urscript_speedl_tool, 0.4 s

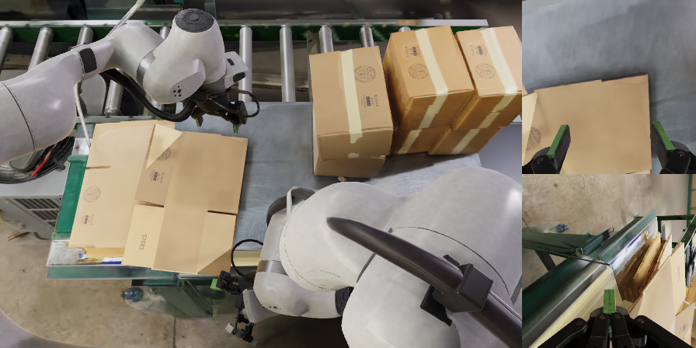R -105 971 190, -74 65 18, -61 -76 21, 0. L -107 855 560, 3 100 0, 98 -3 -21, 90. Camera 958, 0 89 45, 100 0 0

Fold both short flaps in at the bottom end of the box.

speedl(in_tool([0.001, 0.000, -0.001, 0.00, 0.00, 0.00]), a=5) # right
rq_move(255) # right
speedl(in_tool([0.083, -0.024, 0.072, 0.01, 0.00, -0.08]), a=5) # left
rq_move(1) # left
